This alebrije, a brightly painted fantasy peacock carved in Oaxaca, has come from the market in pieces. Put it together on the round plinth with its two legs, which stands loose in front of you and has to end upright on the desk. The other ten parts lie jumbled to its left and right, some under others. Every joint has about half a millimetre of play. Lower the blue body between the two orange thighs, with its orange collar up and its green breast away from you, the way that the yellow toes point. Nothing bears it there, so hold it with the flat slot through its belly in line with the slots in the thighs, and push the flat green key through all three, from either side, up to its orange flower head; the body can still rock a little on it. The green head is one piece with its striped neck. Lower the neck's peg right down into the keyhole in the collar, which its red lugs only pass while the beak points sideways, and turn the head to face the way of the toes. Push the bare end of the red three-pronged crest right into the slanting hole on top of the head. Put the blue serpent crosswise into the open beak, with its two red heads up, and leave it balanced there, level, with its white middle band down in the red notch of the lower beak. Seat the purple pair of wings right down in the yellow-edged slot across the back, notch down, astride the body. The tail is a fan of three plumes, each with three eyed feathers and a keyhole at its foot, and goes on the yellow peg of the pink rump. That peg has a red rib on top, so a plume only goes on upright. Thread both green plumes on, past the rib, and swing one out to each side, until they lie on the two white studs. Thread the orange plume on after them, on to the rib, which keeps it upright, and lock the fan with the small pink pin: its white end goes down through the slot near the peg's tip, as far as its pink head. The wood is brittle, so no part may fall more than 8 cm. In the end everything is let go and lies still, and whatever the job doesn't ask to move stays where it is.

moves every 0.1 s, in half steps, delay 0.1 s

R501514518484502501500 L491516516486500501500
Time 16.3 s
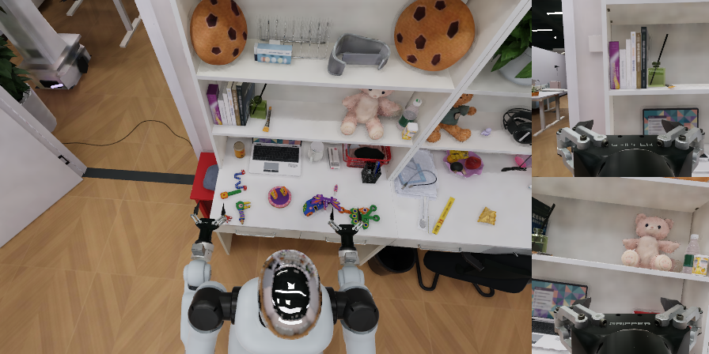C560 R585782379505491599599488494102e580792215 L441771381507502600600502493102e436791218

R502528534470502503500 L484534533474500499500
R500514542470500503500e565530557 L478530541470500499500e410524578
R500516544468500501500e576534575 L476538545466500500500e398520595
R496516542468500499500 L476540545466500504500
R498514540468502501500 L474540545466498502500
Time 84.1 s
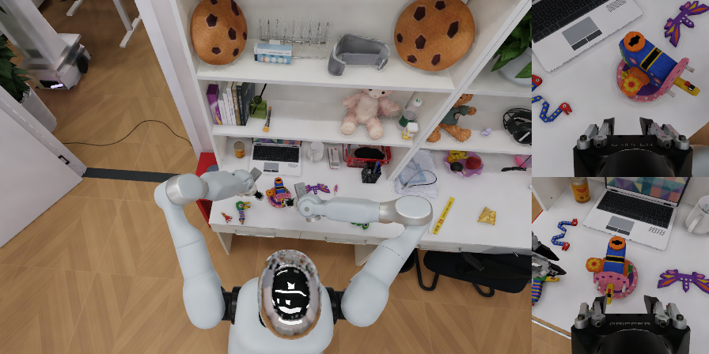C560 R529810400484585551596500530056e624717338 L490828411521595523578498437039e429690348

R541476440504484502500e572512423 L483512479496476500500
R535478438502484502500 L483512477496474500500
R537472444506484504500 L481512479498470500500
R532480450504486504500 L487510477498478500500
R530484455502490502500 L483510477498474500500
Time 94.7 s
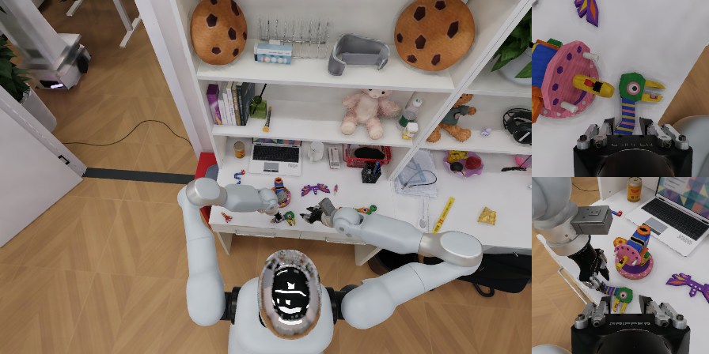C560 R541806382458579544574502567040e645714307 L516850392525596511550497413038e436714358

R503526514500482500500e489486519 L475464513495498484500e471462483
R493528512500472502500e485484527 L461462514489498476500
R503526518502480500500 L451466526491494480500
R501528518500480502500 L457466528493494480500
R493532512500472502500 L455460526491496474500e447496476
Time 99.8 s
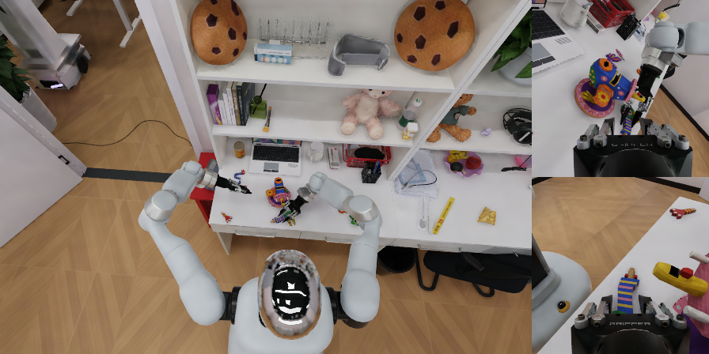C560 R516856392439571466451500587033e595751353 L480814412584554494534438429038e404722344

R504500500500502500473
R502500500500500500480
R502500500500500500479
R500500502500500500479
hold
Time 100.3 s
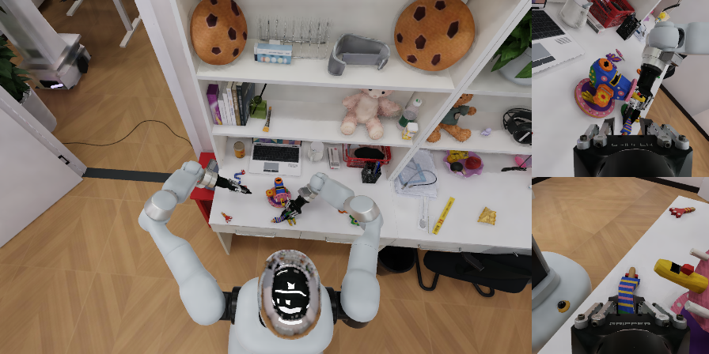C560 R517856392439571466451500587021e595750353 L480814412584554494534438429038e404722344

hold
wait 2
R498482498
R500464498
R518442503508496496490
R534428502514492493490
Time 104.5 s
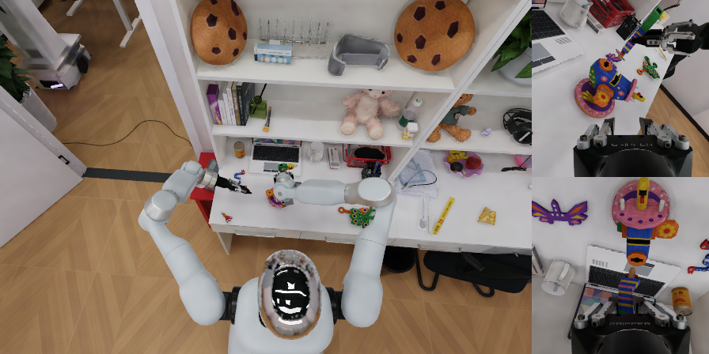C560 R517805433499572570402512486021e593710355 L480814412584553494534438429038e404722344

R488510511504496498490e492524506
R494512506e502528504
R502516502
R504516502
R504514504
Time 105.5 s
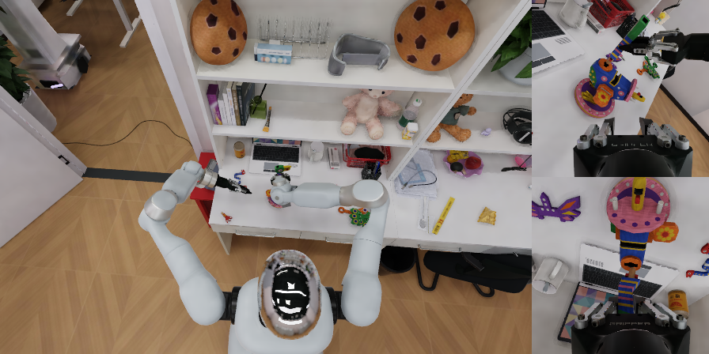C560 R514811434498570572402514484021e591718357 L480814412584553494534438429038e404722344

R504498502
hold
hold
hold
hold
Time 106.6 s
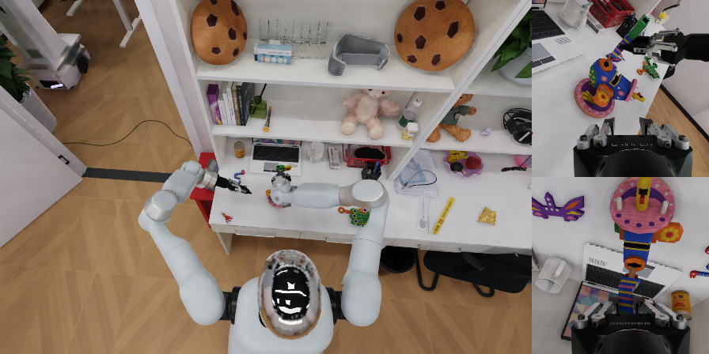C560 R515812435500569572403516484021e591719357 L480814412584553494534438429038e404722344

R496516498e504530502
R500518498
R500510502
R500504502
hold
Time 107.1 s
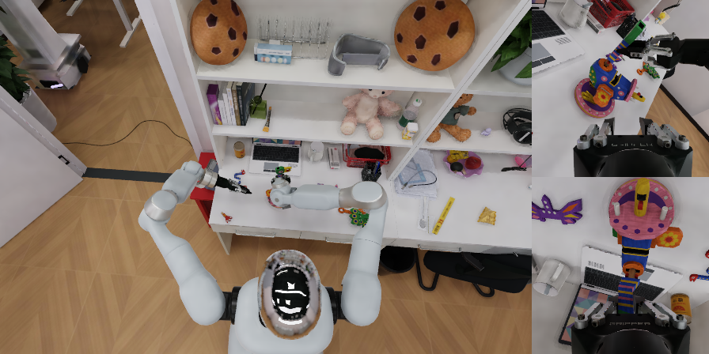C560 R515814434500569572403516484021e592723357 L480814412584553494534438429038e404722344

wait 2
R498506500
R498510500500500498490
R498514498
R498516500
R500512500e504522500
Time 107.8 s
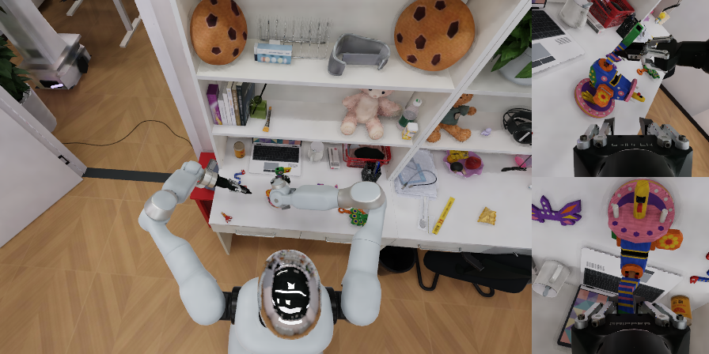C560 R515816434500569572403517484021e591724357 L480814412584553494534438429038e404722344

R500512500e506526500
R502514500
R502516500
R500512500
R500508500
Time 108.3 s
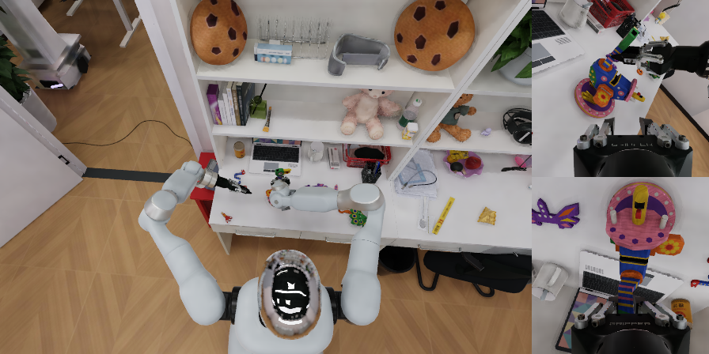C560 R515820435500569572403517484021e592728357 L480814412584553494534438429038e404722344

hold
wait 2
R498502500496490500490
R498502502494480500490
R502502500496472500490
R502500500500466500490
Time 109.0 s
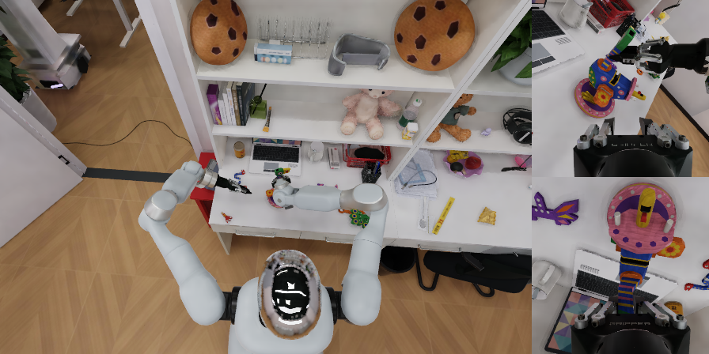C560 R514820435493570571405516474021e595726356 L480814412584553494534438429038e404722344

R502500498500464500490
R502500498498464500490e547490480
R502500498498464500490e543492480
R502502500498466502490
R502502500498466502490
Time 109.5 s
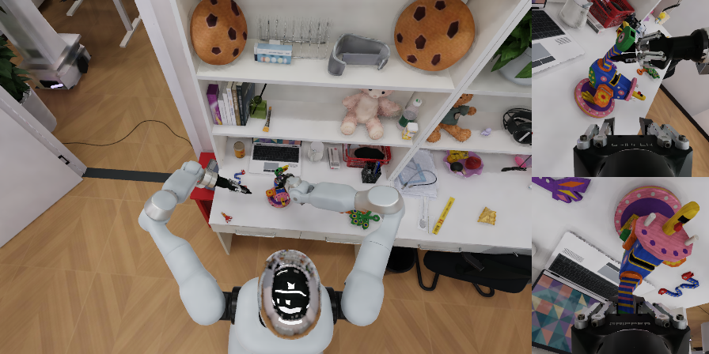C560 R514820435469570564419516443021e605723351 L480814412584553494534438429038e404722344

R504502500498464500490
R504500500500464500490
R504502500500466500490
R504502500498466500490
R504502500498466500490
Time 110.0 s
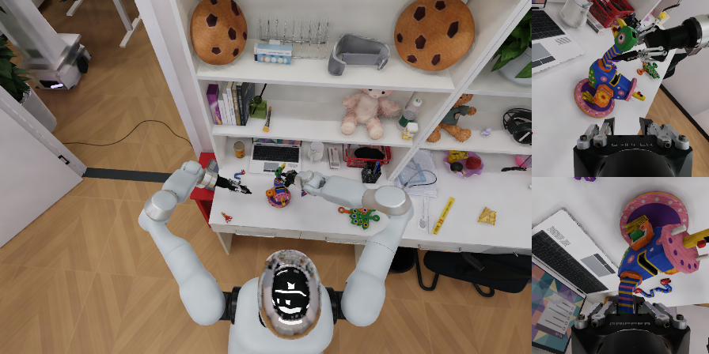C560 R514820435449570550443516419021e609719349 L480814412584553494534438429038e404722344

R502502502500464500490
R502504502500464500490
R502504502498466500490e486514509
R502504502498466498490
R500504502500464500490
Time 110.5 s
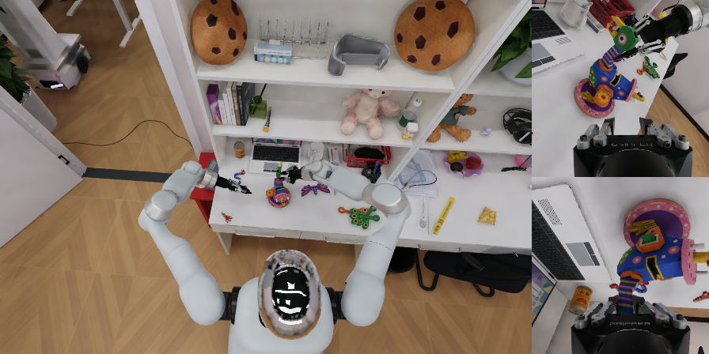C560 R514820435435570529474515405021e606720351 L480814412584553494534438429038e404722344

R500504502500464500490
R502504504500466500490
R502504504500466500490
R502504504500466498490
R502504504500464498490
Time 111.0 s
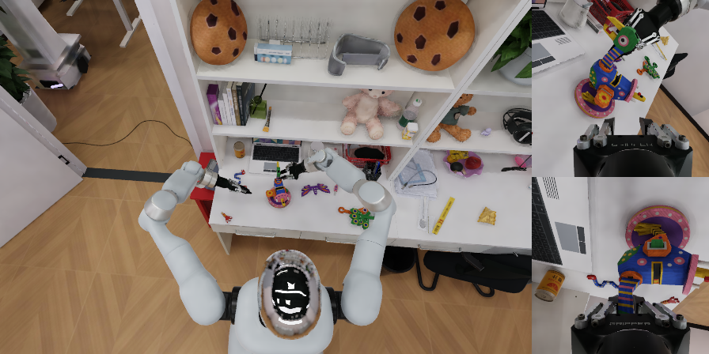C560 R514820435428570506507515401021e597726355 L480814412584553494534438429038e404722344

R502504506500480500490
R504504510
R502502504
R502500504
R502500504
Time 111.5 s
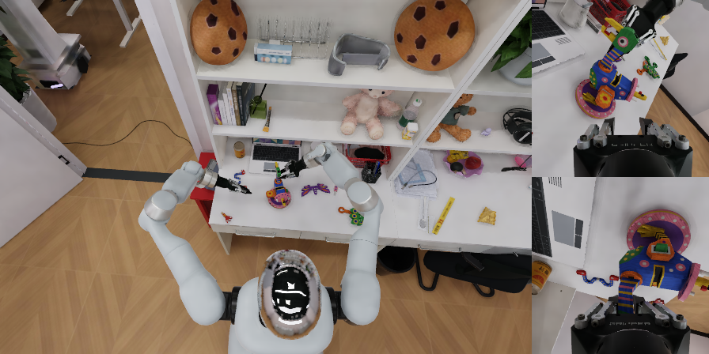C560 R514820435428570496519515403021e589731358 L480814412584553494534438429038e404722344

R502500504
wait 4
R502500502500500498515
R502500502500500498515
R500500500500500500513
R496498494
R496498494
hold
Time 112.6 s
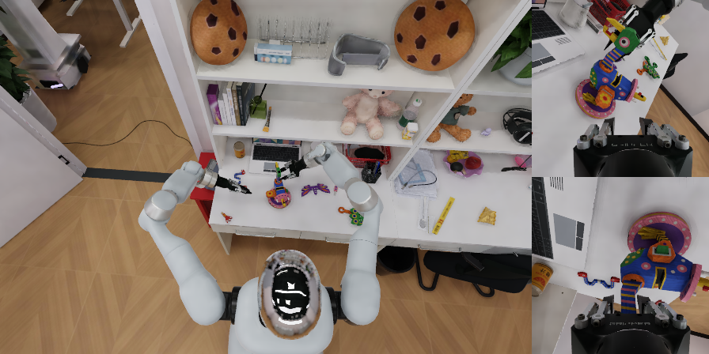C560 R514821436429570497519515403035e589731358 L480814412584553494534438429038e405722344

hold
R512486499 L487514513507508512490
R524474501 L475526525511516524490
R542460502 L476524535513516525493
R548452500498500502500 L474520535515512523500
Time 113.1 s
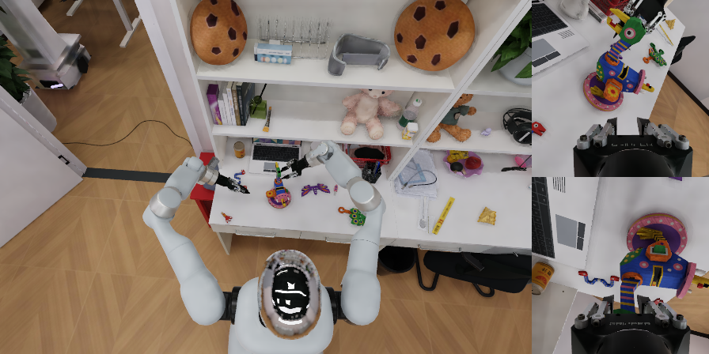C560 R518817435429570496519515403035e592729357 L477818414578562491535445424030e409722347

R540460500 L479516523511510516500
R535470480493506512500 L479518523509512518500
R536474454485510525500 L475526527511514524500
R534488460489508519500 L483516523509510516500e516504509
R524494455487506521500 L479518525511510518500e516504509
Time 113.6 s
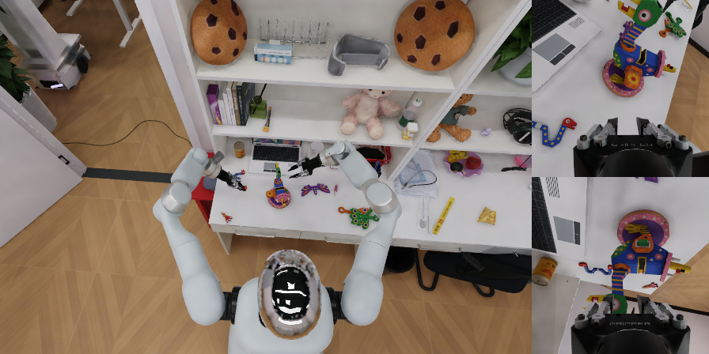C560 R528808431422562496513510401035e604727352 L471824420564576490534460415029e417721352

R517490441483508529500 L473526529513514523500
R533500434479512529500 L476528533515516525500
R527500433477512529500 L472526535515516525500
R523498433479512529500e568540445 L468528534515516527500
R523498433479514529500e565540441 L472530535515516527500
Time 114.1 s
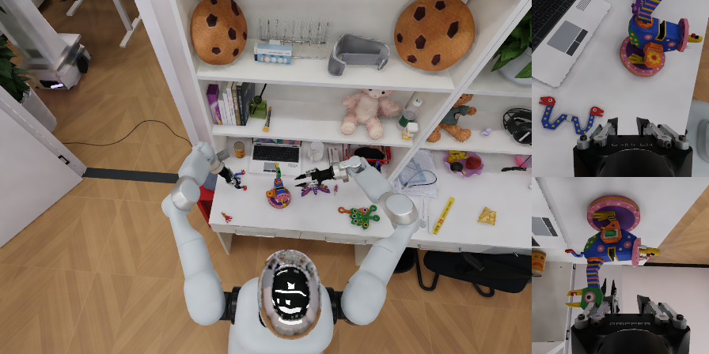C560 R535806417408540496503497400035e620732342 L464831428545589493529478407029e424721355

R523496435477514529500 L472530533513518527500
R523498433475514527500 L472532533513518527500
R523498433475514525500 L471538531515516525500
R525500433475514525500 L473542531513516523500
R523498435475516525500 L487544515507510516500
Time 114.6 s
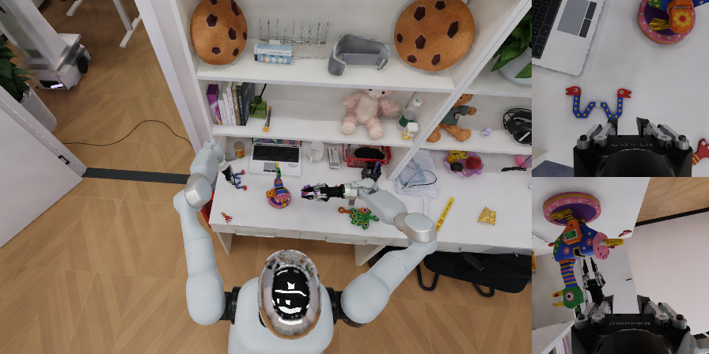C560 R541804401401515504492476403035e634739327 L456840437521598500517496402029e433723358

R525500433475516525500 L498540508504504506500e506534502
R523498433473514523500 L496522502e496522500
R523498433473514523500 L502506502
R523498435473516523500e533516428 L502498504
R525502431471514521500e531512427
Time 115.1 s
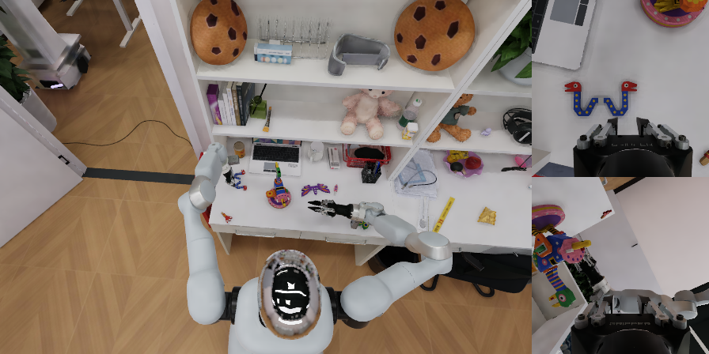C560 R548803385402495518487452413035e643742312 L455846438517599502514500401029e435727359

R525496435471516521500
R523496435471516521500
R523498433471514519500
R523500431471514519500
R523498433471514519500
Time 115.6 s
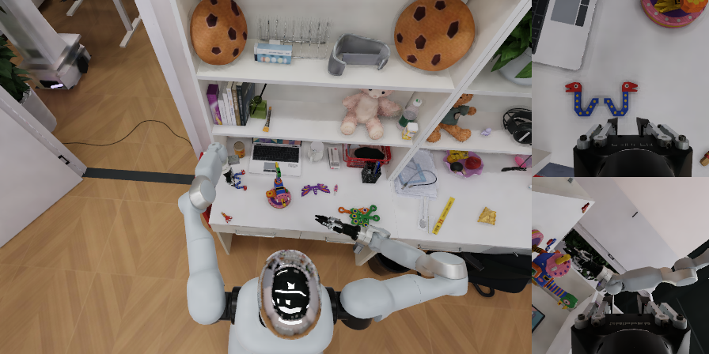C560 R555801370408484535486429431035e650741295 L455846438517599502514500401029e435727359

R523498431469514519500
R523496433469514519500
R523498431469512519500
R525498433467512520500
R525498433467514518500
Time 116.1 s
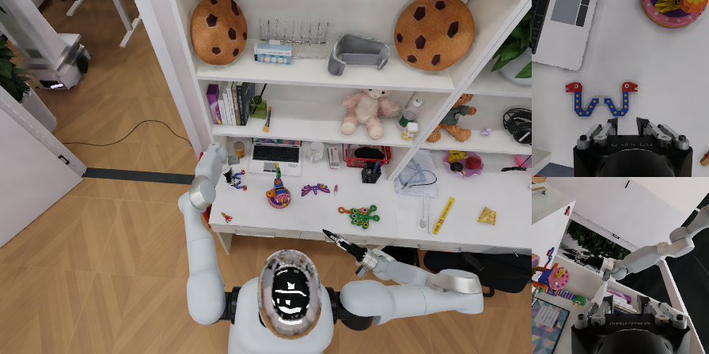C560 R562800354417480551493411454035e653736281 L455846438517599502514500401029e435727359

R525498431469514517500
R525496431469514519500 Le492508498
R521498439467512520500 Le492508498
R518500447467512520500 L500502496
R514500459469512517500 L498502496
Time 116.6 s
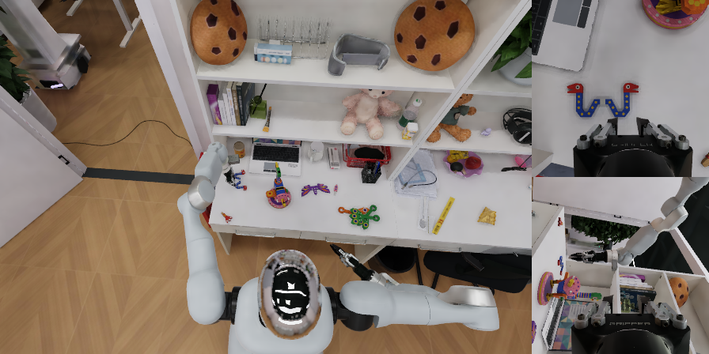C560 R568799338427484567505402482035e653728270 L455846439517599503514500401029e434728359

R511502467467512518500 L498502498
R509502474467512520500
R507502476469512519500e498476492
R505504480469512517500e498474494
R503504480469510519500
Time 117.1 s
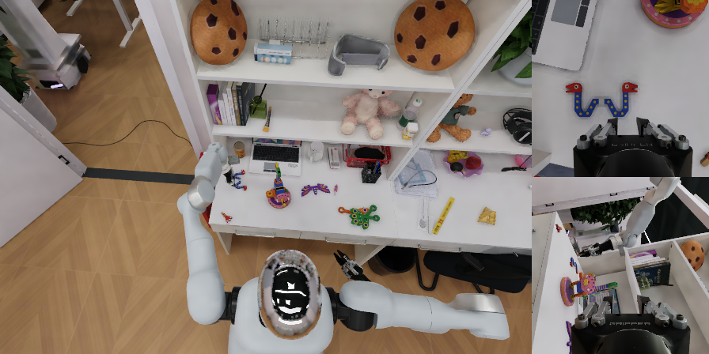C560 R572800331438494578521403509035e653721264 L455846438517599502514500401029e434728358

R503502482469510519500
R503504484469510519500
R503504486469512521500
R503504488469512521500
R501504488471510521500
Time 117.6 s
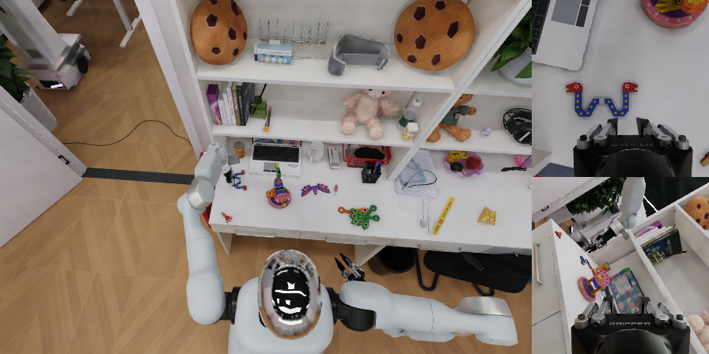C560 R573801328446506584540414532035e651714261 L455846438517599502514500401029e434728358

R502504490471510519500
R500504490471510521500
R500500492473512523500
R500504492473512523500
R500504492473512523500
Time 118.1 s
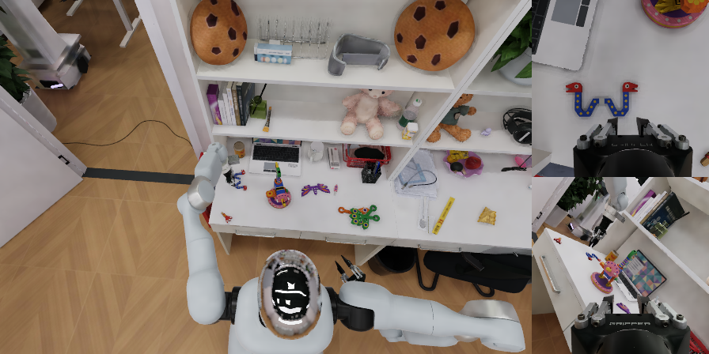C560 R575803326453519586560436547035e650708258 L455846438517599502514500401029e434728358

R500504494473512523500
R498504494475512523500 Le492508498
R498504494475512523500 Le492508498
R498506494475512525500 L504500500
R498506496477514525500e501494518
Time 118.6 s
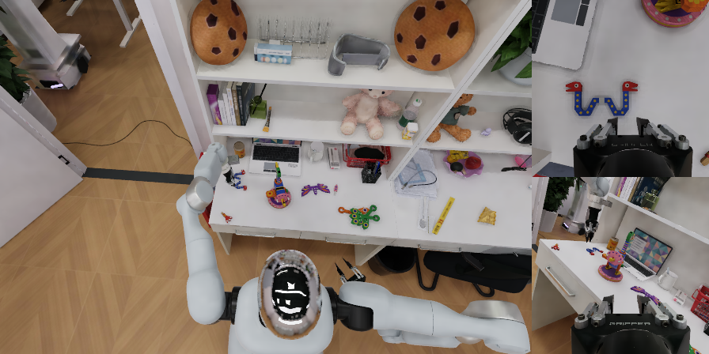C560 R575805325458530585578463552035e648703258 L455846438517599502514500401029e433729358

R498510496479516525500e503500522
R494514496479514529500
R494514496479516529500
R494514498487506517500
R490512498492496508500
